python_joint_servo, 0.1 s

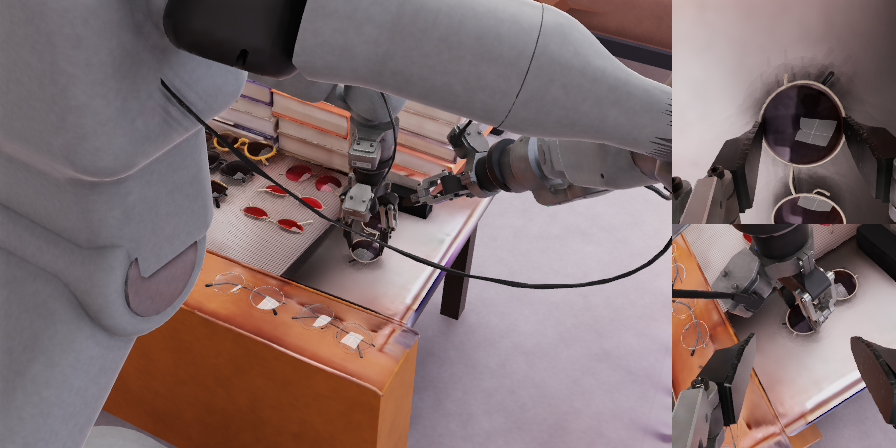R joints -3 26 -66 89 60 -9 -36, 431 -151 183, 15 71 -69, 88 -41 -23, 60. L joints 6 -88 64 -51 30 -17 66, 456 -42 20, -2 0 -100, -29 96 1, 48. Camera -392 -536 864, 65 43 -63, 55 -83 1
right.servo_j([-0.050, 0.457, -1.150, 1.554, 1.044, -0.159, -0.634])
right.gripper.move(0.060)
left.servo_j([0.102, -1.531, 1.119, -0.895, 0.529, -0.301, 1.147])
left.gripper.move(0.048)

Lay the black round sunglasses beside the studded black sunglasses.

left.servo_j([0.058, -1.484, 1.091, -1.014, 0.493, -0.263, 1.221])
left.gripper.move(0.037)
